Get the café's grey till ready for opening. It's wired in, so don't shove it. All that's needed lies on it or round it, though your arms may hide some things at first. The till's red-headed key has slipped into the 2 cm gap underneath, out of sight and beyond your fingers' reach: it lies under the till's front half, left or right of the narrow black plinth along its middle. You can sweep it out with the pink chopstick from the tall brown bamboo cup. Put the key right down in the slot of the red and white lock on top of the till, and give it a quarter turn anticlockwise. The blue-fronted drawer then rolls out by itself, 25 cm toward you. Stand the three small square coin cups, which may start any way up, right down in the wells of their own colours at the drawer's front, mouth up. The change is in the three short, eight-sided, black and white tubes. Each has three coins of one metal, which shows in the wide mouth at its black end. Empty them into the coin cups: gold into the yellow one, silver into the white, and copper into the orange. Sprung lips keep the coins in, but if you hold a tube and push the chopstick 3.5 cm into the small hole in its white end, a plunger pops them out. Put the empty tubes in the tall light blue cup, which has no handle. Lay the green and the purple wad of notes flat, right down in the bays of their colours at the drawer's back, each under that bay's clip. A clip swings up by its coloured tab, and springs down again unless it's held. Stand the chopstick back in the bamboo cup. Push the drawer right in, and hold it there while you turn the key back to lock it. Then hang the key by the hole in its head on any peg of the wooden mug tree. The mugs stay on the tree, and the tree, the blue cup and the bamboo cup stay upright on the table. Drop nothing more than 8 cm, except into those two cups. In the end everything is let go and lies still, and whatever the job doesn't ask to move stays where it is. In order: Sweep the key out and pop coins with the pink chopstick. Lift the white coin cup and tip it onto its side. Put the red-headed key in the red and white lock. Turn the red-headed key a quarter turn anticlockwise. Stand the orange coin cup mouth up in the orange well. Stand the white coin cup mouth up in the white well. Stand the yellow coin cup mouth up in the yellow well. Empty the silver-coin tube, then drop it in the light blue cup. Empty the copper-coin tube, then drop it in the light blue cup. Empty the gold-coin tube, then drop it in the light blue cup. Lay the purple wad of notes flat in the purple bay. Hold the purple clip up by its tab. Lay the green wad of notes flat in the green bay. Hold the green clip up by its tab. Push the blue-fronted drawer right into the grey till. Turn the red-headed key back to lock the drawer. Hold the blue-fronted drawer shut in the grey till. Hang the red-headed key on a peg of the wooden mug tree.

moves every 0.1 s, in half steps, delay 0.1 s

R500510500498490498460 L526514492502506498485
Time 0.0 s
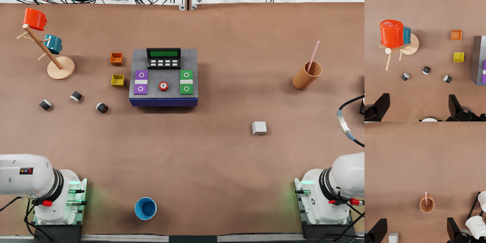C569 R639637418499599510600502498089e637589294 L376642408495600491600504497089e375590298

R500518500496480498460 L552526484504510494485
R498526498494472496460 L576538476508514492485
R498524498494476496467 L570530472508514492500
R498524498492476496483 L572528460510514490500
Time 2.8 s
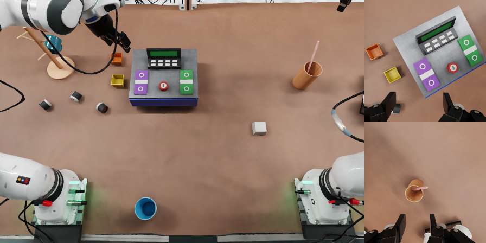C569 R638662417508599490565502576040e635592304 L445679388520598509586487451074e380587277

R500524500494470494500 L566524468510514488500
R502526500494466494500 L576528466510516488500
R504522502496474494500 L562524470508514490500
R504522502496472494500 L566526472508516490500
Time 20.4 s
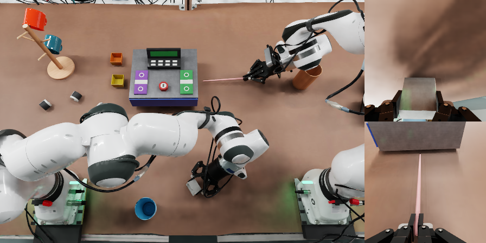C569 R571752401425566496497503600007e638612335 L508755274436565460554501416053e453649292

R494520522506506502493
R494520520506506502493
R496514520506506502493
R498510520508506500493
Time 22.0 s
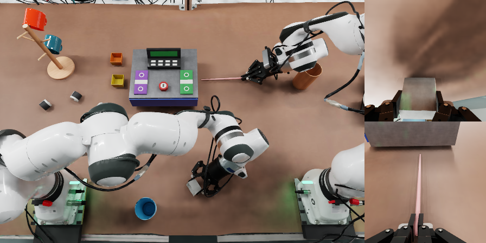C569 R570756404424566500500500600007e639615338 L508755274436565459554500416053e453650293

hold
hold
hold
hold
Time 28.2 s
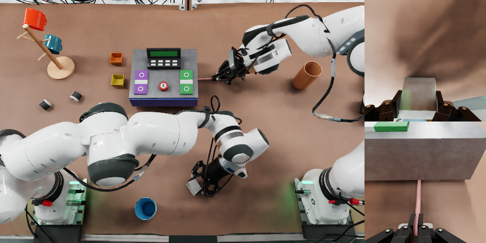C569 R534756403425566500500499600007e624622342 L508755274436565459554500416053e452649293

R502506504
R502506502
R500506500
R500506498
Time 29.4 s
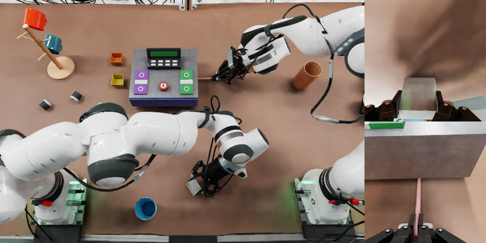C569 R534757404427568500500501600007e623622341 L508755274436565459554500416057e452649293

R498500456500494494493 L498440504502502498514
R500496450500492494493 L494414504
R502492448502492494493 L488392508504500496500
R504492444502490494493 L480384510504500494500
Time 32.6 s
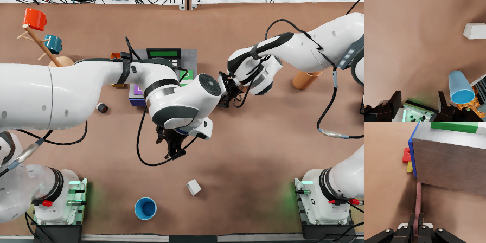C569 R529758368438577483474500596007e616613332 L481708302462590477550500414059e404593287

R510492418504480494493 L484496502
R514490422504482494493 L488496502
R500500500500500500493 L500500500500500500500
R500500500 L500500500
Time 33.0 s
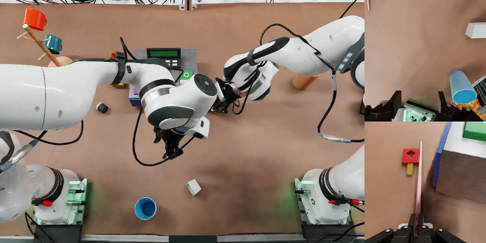C569 R527758362440578480468500595007e615612330 L479708302463590478551500414059e402592286

R504500518 L504502500
R502500514 L504504498
R500500510 L504504498
L504502498
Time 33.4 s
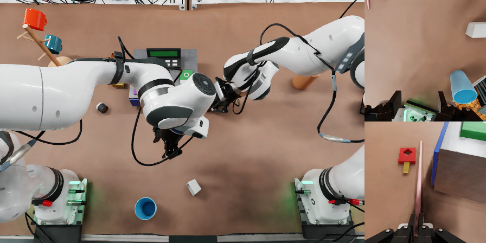C569 R527758363441578481469500595007e614612330 L478707302463590478551500414059e402592286

L504502498
L506502500
L506502500
L506502500
L504502500
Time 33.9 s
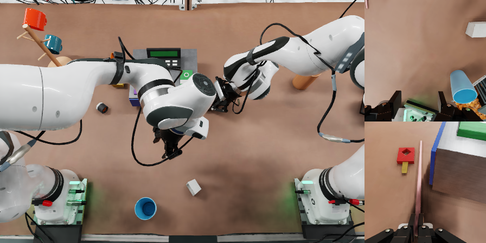C569 R527758364440578481469500595007e614612330 L478708302463590478551500414059e402592286

R504480500 L508510508498484500500
R508462500 L510520516496466498500
R518434502 L512526518494456498500
R530408502 L514530512490452498500
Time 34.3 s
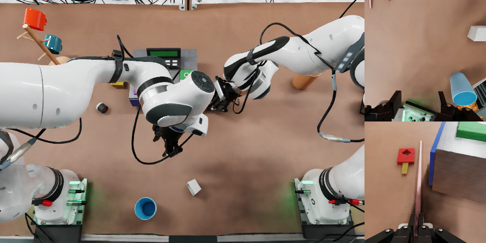C569 R527758364440578480469501595007e615611330 L479708305465591477556501417059e402592286

R540390498 L514530506490454498500
R544380486492510494493 L518532504488448498500
R544380476482520488493 L520532504488444496500
R540382470474528482493 L520534508488440496500
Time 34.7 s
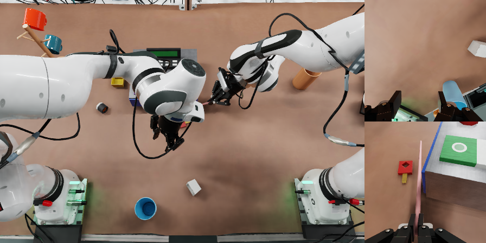C569 R528745366439576479472504596007e618605323 L479711308472590468572498431059e402592289

R538384468470532480493 L518534512488438496500
R538390468470536480493 L518534514488436496500
R538394468470536482493 L520534514488436496500
R538400468470538482493 L520534514488436496500
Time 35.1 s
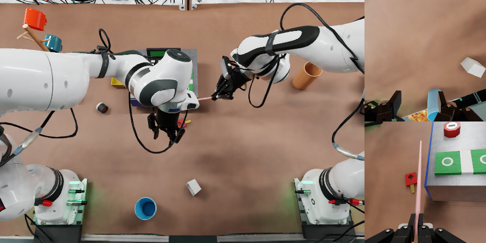C569 R531730364442577476490523597007e620597310 L481716312485590458588494453059e401593291

R538404468470538482493 L520534514488436498500
R536410468470538482493 L520534514488436498500
R536412466468536482493 L520534516488436498500
R536416466468536484493 L520532518488436496500
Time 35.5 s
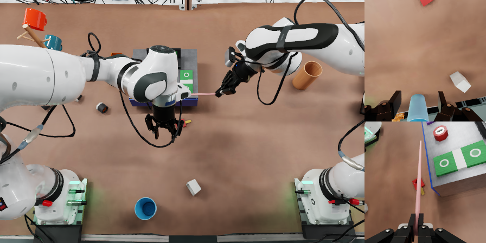C569 R533717361443578473512540591007e623592300 L483720315499588453598491481059e401593293

R538418466470538484493 L518532520488436496500
R538422468470538484493 L518532520488436498500
R538426466470538484493 L516532522488436498500
R538430464470538484493 L516532522488436498500
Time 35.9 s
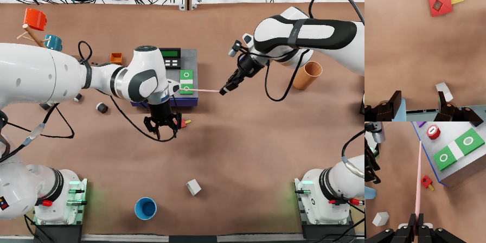C569 R536707358444577469532554578007e625589291 L484725319515586451599488510059e400593294

R538432464470538484493 L516532524488436498500
R538436464470538484493 L516532524488436498500
R538438464470538484493 L514532526490436498500
R538442464470538484493 L514532528490436498500
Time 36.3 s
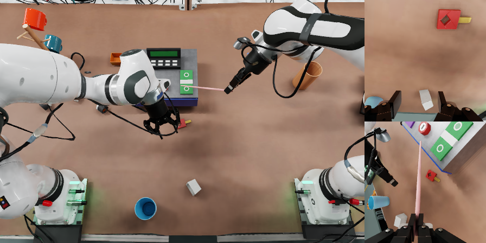C569 R540698355445576466551563558007e626588285 L486729323531584455591487538059e399593295

R536444464470538486493 L512534528488436498500
R536448462470538486493 L512534528488438498500
R534450462470538486493 L512534528488438498500
R534454462470538486493 L514536528488438498500
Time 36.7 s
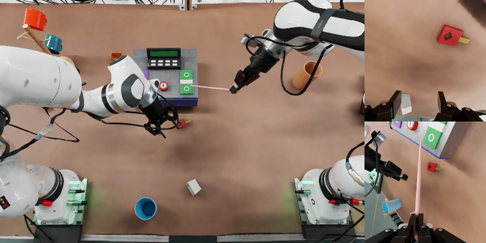C569 R544692351445574463566567535007e627588279 L488733327545581463576487564059e400593295

R532454462470538486493 L514536528488438498500
R530458462472540488493 L512536528488438498500
R528460464472540488493 L510536530490440498500
R526462462472540488493 L508538530490442498500
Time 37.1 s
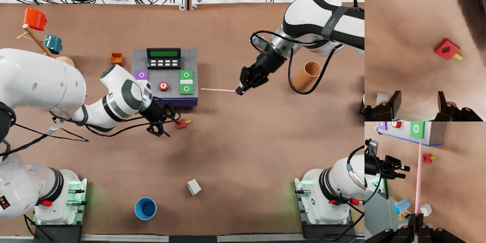C569 R548687347445573460577563509007e628587274 L490737331556579475553490584059e402594296

R522462462470540490493 L508538530490442498500
R520464464470542492493 L508540532492442498500
R518464466470542492493 L510540532492442498500
R516468466470544494493 L512538534492442498500
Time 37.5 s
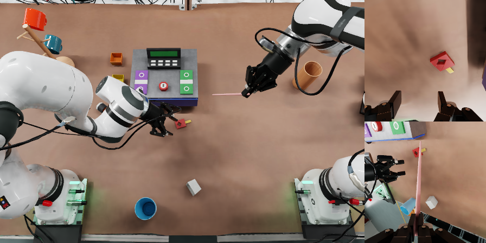C569 R552685344444572458582554483007e629588270 L490741335562577489527493596059e405595297

R514468466470544494493 L516540536492442498500
R512472466470544494493 L516540536492442498500
R510474468470544494493 L518542534492442500500
R510476470472544494493 L516544534492442500500
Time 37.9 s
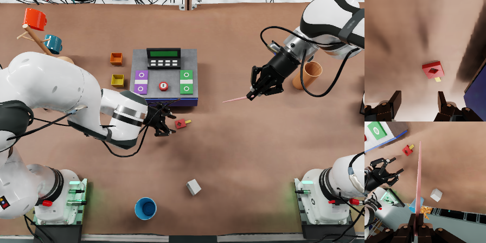C569 R555683340442569457581541458007e629588266 L491744339566575504498496600059e408598299

R508478472474540494493 L514542534492446500500
R504478476482532498493 L512536530494458502500
R502478478480534498493 L506528524496474502500
R502480478476536498493 L504520518500484502500
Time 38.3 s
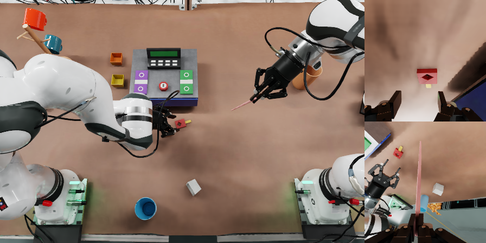C569 R557683338440568457574527439007e629588262 L493748342564575516475501597059e413600301

R504484478474540496493 L502514514500488502500
R504486478472542494493 L502510512500492502500
R504486480472544494493 L504508510500492502500
R502486480472544494493 L502508510500492502500e520506484
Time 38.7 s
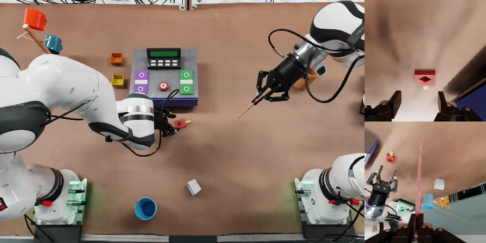C569 R558684336438566458563511424007e628589260 L493749343563575518472501596059e414601301

R500484482482534498493 L502510506500494502500e520506484
R496482486492522504493 L504510500
R494480490500514506493 L504506496
R492480492502510508493
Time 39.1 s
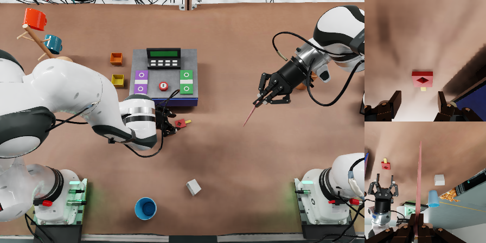C569 R560685335436565459553498415007e628589258 L493750344562576519470500596059e416602299

R492478492504508508493 L498498506
R492478494504506510493 L498496506
R494482494506506508493 L498496502
R498486496506504506493
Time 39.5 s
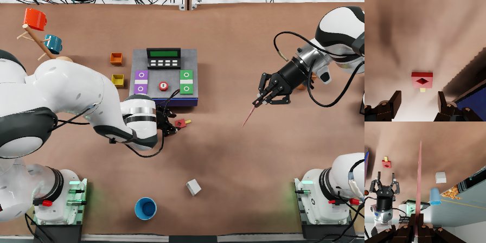C569 R559683334433563460550499414007e628590256 L493751345562576520469500595059e417602299

R500492496506500502493
R500496498
hold
hold
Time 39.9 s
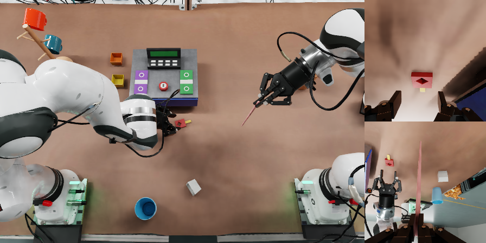C569 R559682333432563463549502413007e628591252 L493751345562576520469501595059e417602299

R498504502
R498504502
R498504502
R498504502
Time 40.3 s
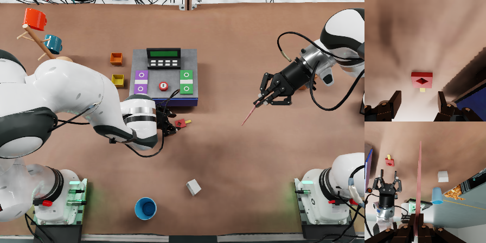C569 R559682333432564463549502413007e628591251 L493751345562576520469501595059e417602299

R498504502
R498504502
R498502502
hold
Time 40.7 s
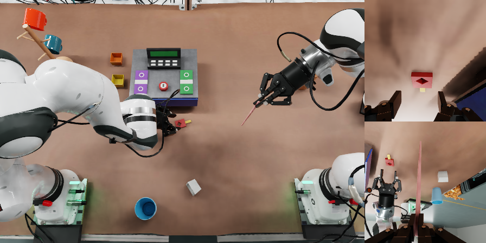C569 R559682333432563463550502413007e628591252 L493751345562576520469501595059e417602299

hold
R498498504
R498498504
R498496504
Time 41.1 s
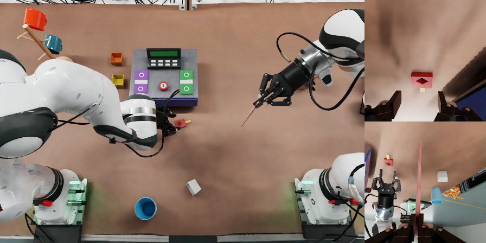C569 R559682333432563462550502413007e628591253 L493751345562576520469500595059e417602299

R498496504
hold
hold
hold
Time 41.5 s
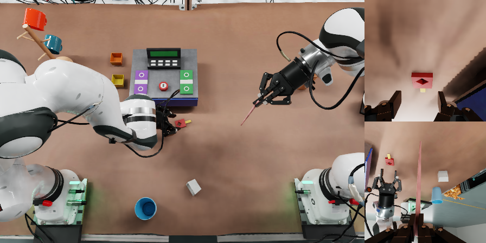C569 R559682334432563462550502413007e628591253 L493751344562576520469501595059e417602299

hold
L508510504
L512518506
L516526508
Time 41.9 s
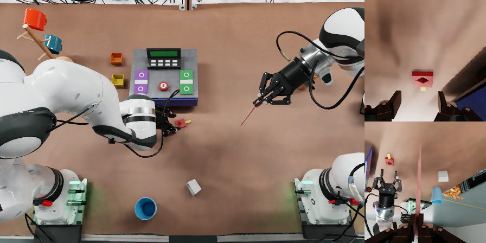C569 R558682334432563462550502413007e628591253 L494750344563576520469501595059e416602299

L516532510502500502500
L516536512
L514542512
L516546514
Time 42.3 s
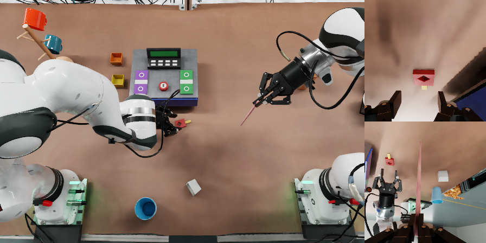C569 R558682334432563462550502413007e628591253 L495750344564575519470501595059e417602299

L516548514e548536504
L518550516e550536502
L516546516
L514540514
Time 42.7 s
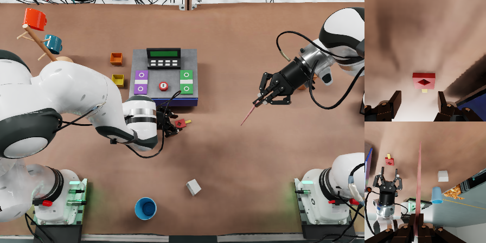C569 R558682334432563462550502413007e628591253 L495753344564575519470501595059e419603299

L512534516
L510530518
L508528518
L508528516
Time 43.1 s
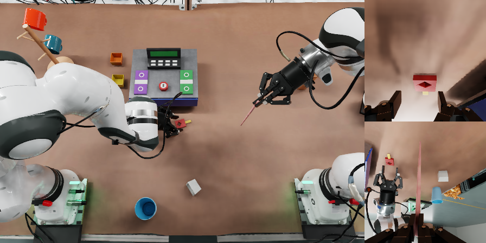C569 R558682334432563462550502413007e628591253 L496754344564575519471501596059e420605299

L506528512
L504524508
L502516504
L500506504
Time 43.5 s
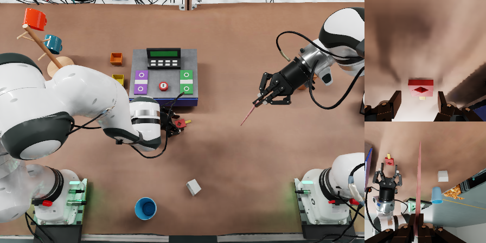C569 R558682334432563462550502413007e628591253 L497757346562576519471500596059e423607300

L498496502
L496492502
L496490500
L496490500
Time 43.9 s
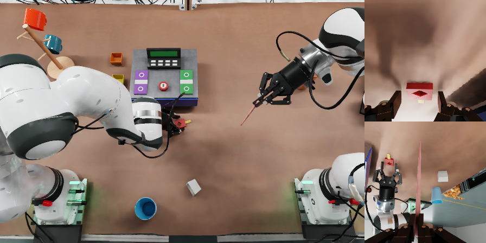C569 R559682334432563462550502413007e628591253 L497758346562576520469500595059e424608300

L496490498
L498490498
L498490498
L500490498
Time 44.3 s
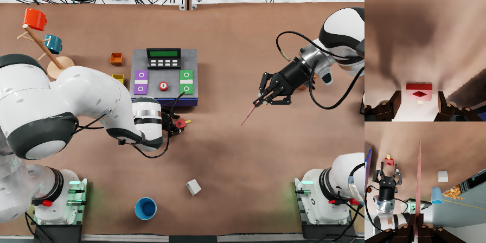C569 R559682334432563462550502413007e628591253 L497758346562576520469500595059e424608300

L500490498
L498494498
L498496496
L496500496
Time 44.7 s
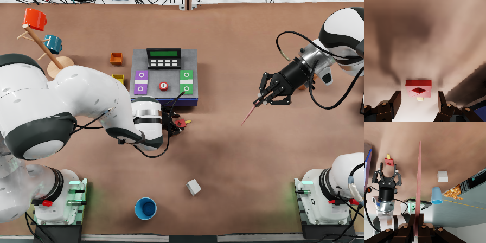C569 R559682334432563462550502413007e628591253 L497757347562576520469499595059e424607300

L496502494
L496502496
L498500496
hold
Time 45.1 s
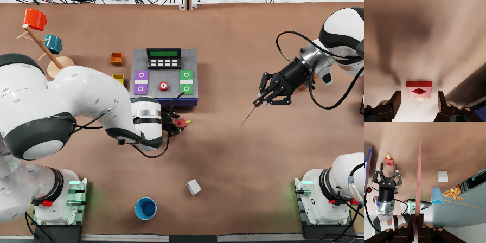C569 R559682334432563462550502413007e628591253 L497757346562576520469499595059e424607300

L502498498500500498460
L502498498500500498460
L502500498500500498460
L502500500500500498460
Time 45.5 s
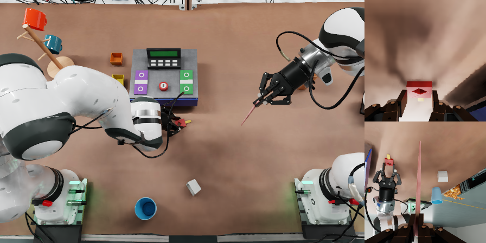C569 R559682334432563462550502413007e628591253 L497757346562576520469499595040e423607300

L502500500500500498463
L502500500500500498463
L502500502500500498463
hold
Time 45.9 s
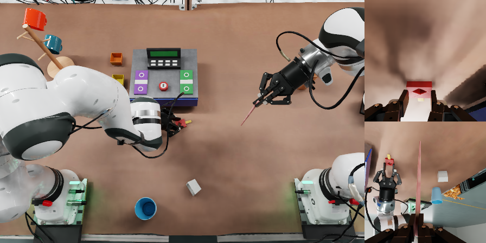C569 R559682334432563462550502413007e628591253 L497757346562576520469500595037e423607300

hold
hold
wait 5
L498466504504508502490
L496430504510514504490
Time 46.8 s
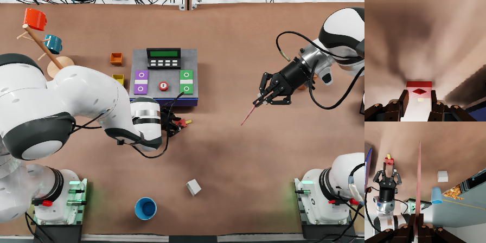C569 R559682334432563462550502413007e628591253 L497757346563575520469500595037e423606299

L494414506518526506490
L490408504526536508490
L486416504530542510490
L482426504530544510490
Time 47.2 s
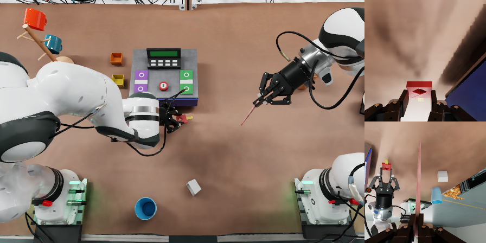C569 R559682334432563462550502413007e628591253 L498746348564574520481490598037e417602297

L482436508532544510490
L482440510532544510490
L482442514534546512490
L482442514534546512490
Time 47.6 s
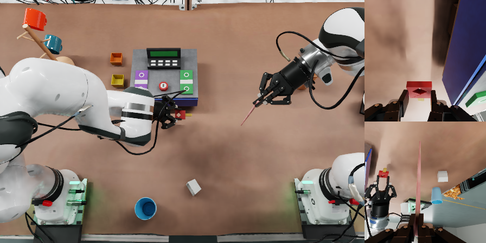C569 R559682334432563462550502413007e628591253 L496737349566573518503474596037e410597294

L482444518534544510490
L482444518534544510490
L480448520536544510490
L480448520536542510490
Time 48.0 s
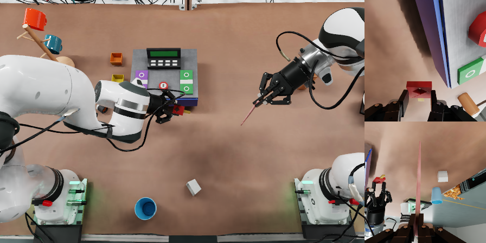C569 R559682334432563462550502413007e628591253 L495729351567573515526458587037e404594292

L482450522536542508490
L482452522536542508490
L482454524536544508490
L482454524536544508490
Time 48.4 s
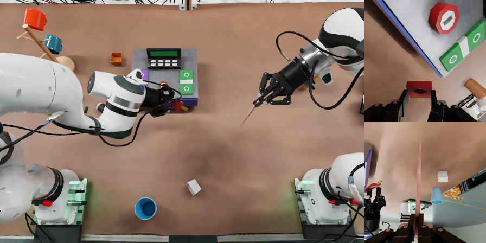C569 R559682334432563462550502413007e628591253 L492722354567572514544445571037e398592291

L484456524536544506490
L486458524536544504490
L486460524536544504490
L486462524536544504490
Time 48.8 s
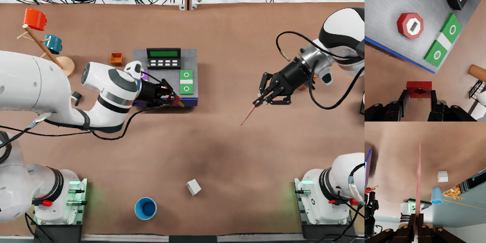C569 R559682334432563462550502413007e628591253 L490717358568572513559435548037e394590290

L486464524534544504490
L486464524536544504490
L486466526536542504490
L486468526536542504490
